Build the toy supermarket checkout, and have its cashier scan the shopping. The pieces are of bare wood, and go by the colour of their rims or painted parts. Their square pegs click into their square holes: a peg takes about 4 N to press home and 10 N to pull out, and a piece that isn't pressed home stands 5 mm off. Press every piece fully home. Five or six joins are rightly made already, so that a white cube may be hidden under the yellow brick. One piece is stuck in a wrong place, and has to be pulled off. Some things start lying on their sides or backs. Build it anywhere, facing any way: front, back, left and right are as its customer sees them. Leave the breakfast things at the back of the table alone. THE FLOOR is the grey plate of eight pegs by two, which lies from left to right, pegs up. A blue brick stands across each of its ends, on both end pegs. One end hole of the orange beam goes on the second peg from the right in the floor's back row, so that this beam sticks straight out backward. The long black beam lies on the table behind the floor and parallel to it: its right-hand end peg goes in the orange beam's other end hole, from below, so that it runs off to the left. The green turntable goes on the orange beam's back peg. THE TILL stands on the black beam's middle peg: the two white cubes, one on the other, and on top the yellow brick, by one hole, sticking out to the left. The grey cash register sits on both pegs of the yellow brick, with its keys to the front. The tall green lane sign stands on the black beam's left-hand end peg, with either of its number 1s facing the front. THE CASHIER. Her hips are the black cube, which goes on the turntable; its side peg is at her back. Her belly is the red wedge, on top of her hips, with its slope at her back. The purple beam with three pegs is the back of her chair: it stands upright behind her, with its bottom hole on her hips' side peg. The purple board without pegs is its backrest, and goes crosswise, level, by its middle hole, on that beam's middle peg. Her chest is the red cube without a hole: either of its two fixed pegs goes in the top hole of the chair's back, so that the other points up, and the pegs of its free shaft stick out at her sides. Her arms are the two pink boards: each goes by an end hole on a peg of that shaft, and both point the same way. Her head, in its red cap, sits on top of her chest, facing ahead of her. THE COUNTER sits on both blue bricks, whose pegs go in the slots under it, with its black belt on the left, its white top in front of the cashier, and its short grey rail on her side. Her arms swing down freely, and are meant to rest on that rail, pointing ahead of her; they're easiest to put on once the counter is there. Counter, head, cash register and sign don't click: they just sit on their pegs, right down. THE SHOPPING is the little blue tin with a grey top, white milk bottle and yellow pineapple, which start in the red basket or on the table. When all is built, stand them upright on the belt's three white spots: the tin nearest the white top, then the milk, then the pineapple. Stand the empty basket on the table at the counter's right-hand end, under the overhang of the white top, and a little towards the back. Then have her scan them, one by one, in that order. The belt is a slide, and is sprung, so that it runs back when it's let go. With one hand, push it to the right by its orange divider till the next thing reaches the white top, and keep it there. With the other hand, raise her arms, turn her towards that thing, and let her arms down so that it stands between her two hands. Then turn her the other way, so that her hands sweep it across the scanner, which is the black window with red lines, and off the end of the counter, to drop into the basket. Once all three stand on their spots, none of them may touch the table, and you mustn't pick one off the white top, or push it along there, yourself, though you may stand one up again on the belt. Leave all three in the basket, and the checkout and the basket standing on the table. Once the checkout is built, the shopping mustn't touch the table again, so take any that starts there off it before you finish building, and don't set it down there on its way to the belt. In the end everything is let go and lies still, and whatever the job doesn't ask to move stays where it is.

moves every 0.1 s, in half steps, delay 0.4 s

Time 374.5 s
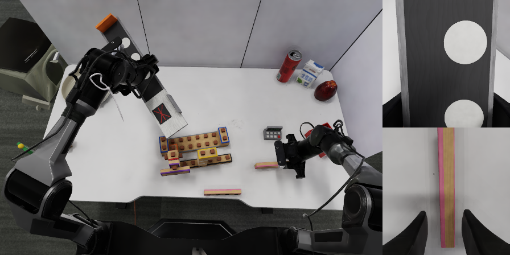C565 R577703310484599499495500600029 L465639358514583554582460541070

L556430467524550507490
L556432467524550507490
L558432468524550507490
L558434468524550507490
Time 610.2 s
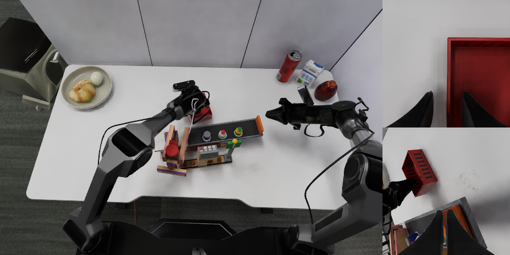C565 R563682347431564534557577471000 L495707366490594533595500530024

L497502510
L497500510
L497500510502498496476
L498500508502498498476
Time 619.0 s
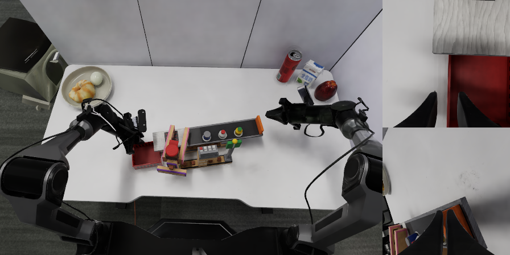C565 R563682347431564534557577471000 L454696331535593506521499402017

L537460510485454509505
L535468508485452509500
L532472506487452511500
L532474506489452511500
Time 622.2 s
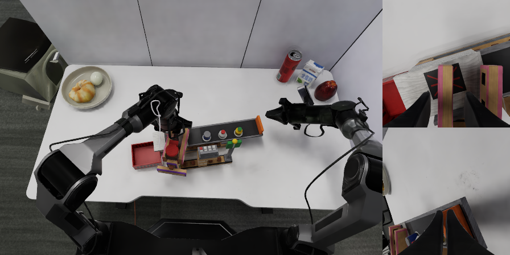C565 R563682347431564534557577471000 L481678332502599513599500486029

R488520501 L496520504
R488522503 L498518506
R488524503 L501514510
R488526503 L501514510
R490526503 L501512510
R492520502 L501512510
R494514502 L501512510
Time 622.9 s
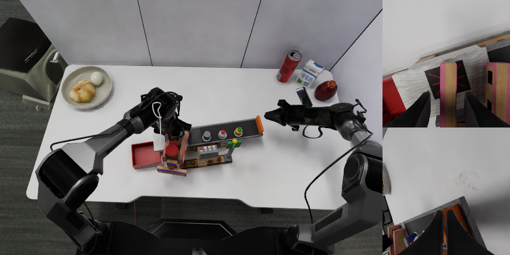C565 R562683347430563534556577471000 L480681331501599511599501486029

R494512502 L501508510
R496512502 L502504508
R496512502 L500502508504498500495
R496510502 L500500508504498500495
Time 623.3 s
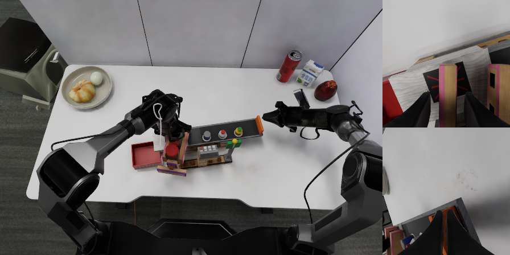C565 R561685347430563534556577471000 L481683331501599511599501486029

R496508502 L501500510504498498495
R498506502 L502500508502500498495
L502500506502500498495
L502500504502500498495
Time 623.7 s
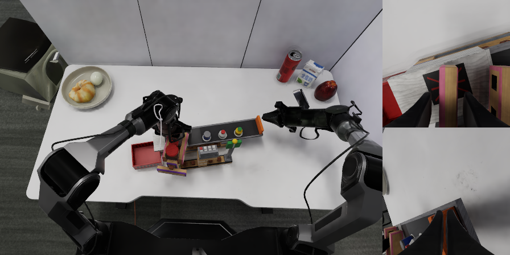C565 R560686347431563534556577471000 L480684331500599511599501486027

L502500502502500498495
L500500502500500500495
L500498500500500500495
L500498500500500500495
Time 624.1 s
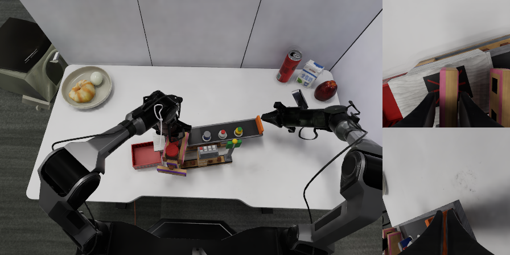C565 R560687347431564534557577471000 L481684332500599512599501487019

L500498500500500500495
L500498500500500500508
hold
hold
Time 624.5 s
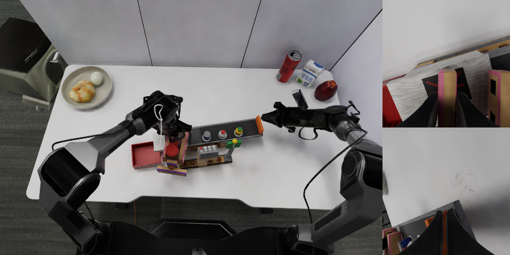C565 R560687347431564534557577471000 L481685332501599513599501486016

hold
L500488498504500500500
L502478498508502498500
R494498498 L500470498512500497500
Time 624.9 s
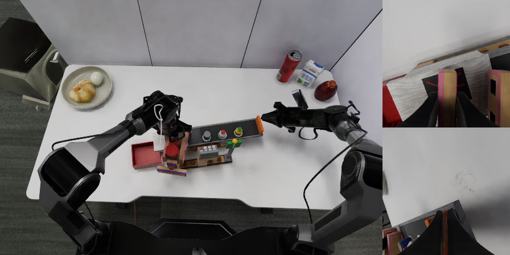C565 R560687347431564534557577471000 L481685332501599513599501486016

R490496499 L502462496514502497500
R482498497 L510456493518514497500
R476498495 L517452491522528497500
R468496494 L526464492518536497500
R464492494 L530478494512540497500
R457492493 L530490496508542498500
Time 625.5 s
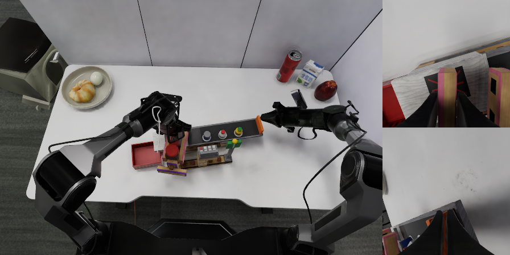C565 R559687347431564533557577471000 L481681332502598517599500487016

R457492491 L530492494506542498500
R470492494 L522492495504530498500
R474492494 L522494495504526498500
R476492493 L520494495504526498500
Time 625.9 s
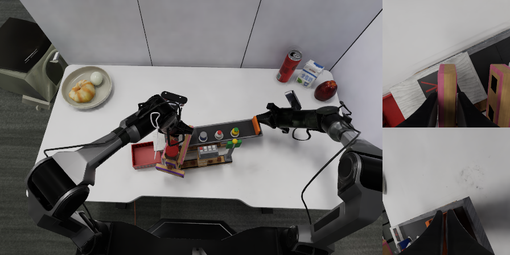C565 R554688346431564533557577471000 L484677331507597524595501470016

R476492493 L520494495504526498500
R480492495 L516494495504520498500
R482492495498500502500 L512496495502514500500
R482492495 L508496498502508500500
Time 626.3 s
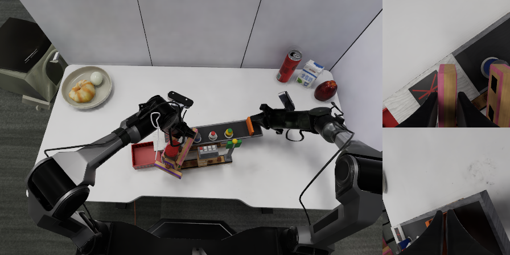C565 R549688346431564533557577471000 L487677331512596524589500455016

R484492495 L506496498502506500500
R484492495 L506496498
R486492495 L506496498
R490492495 L504496498
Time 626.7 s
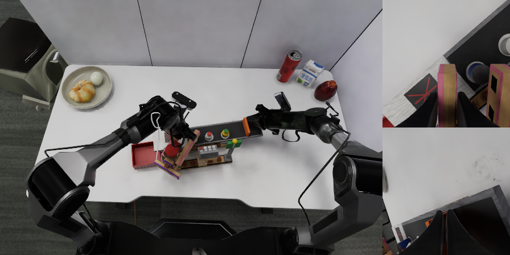C565 R546688345431564533557577471000 L489677330514596524585500448016

R494492496 L504496498
R496492496
R496492496
R496492496
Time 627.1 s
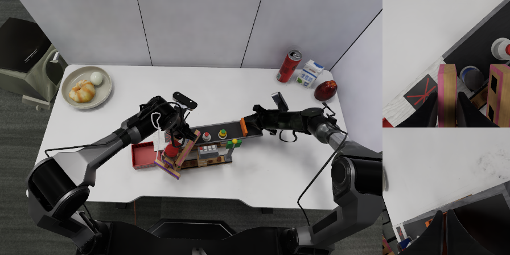C565 R544688345431564533557577471000 L489677330515596524585500447016

R498492496
R498492498
R498494498
hold
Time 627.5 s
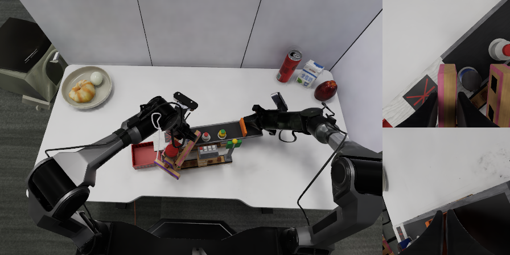C565 R543688345431564533557577470000 L489676330515596524584500446016

hold
hold
hold
L500498500
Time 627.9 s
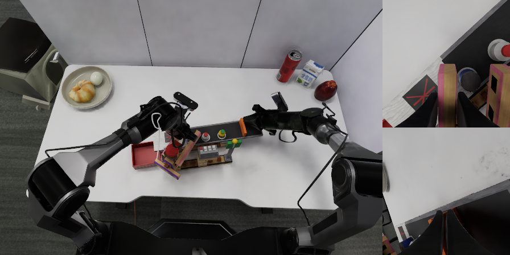C565 R543687345431564533557577470000 L490676330515596524584500445016

L502498502
L500506504496498502500
L500514508492498504500
L500522508492498504500
L502526508492498504500
L501530510490498505500
L501534510490498505500
L500534508490498505500
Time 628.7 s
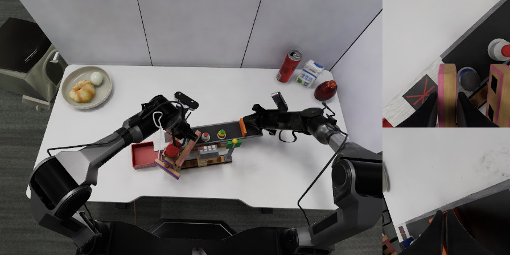C565 R543686345431564533557577470000 L490677330513597522584501446016

L500530506492498502500
L494524506494490502500
L488518507494484500500
L483514509494478500500
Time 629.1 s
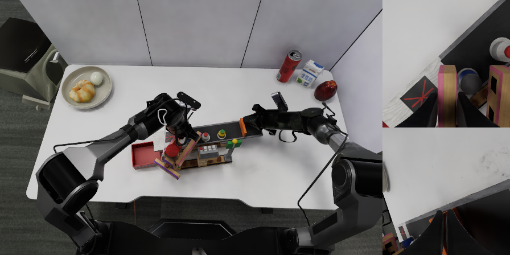C565 R543686345431564533557577470000 L490679331511598519583501445016

L479514509496474500500
L474512508496468500500
L470512508496464502500
L468508506496460500500
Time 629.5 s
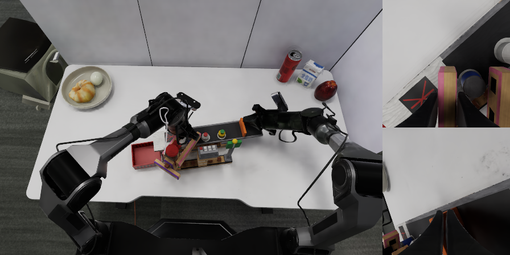C565 R543686345431564533557577470000 L490681331510598517585501447016

L468504504498460500500
L466504502498460500500
L466502502498460500500
L466502500496460498500
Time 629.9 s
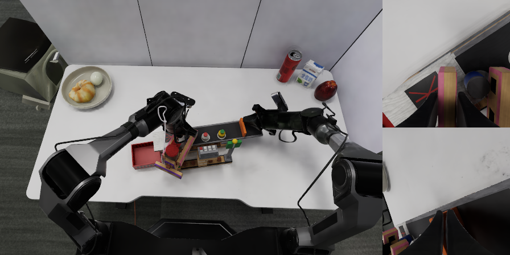C565 R543686345431564533557577470000 L487681332506598516592501461016

L466502498496460498500
L468502496496460498500
L468502496496460500500
L470502494496462498500
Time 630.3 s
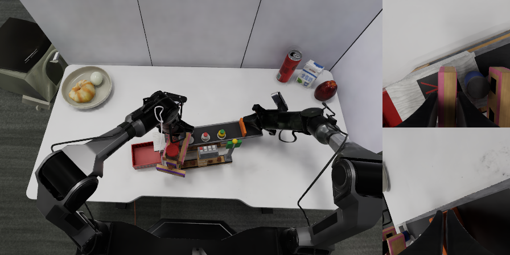C565 R543686345431564533557577470000 L482681332503599516598501480016

L472502496496466498500
L476502495496472498500
L478502495498472498500
L478502493498472498500
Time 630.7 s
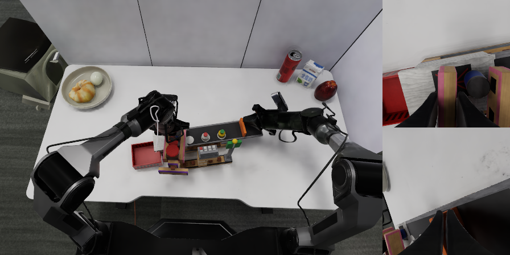C565 R543686345431564533557577470000 L478681331499599515600501500016

L478502493498472498500
L482502497498480498500
L488502499498486500500
L492502500500492500500
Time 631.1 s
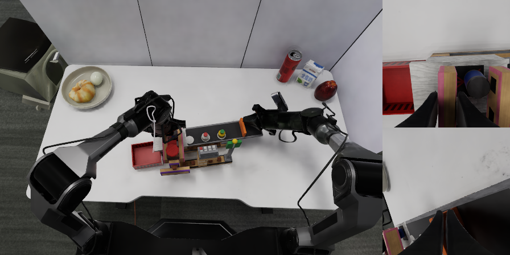C565 R543686345431564533557577470000 L476681331498599514599500512016

L492502500500494500500
L492500502
L494502502
L496502500
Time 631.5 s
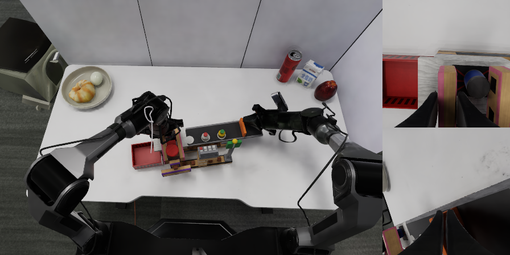C565 R543686345431564533557577470000 L474681330497599513598500522016

L496500500
hold
hold
hold
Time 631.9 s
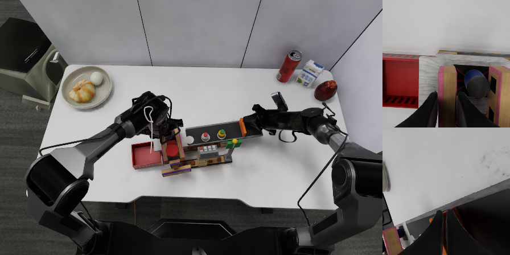C565 R543686345431564533557577470000 L474681330497599513597500523016

hold
L492506496496488500500
L485510491492476498500
L479508487492466498500
L477508483494464498500
L479506481496462498500
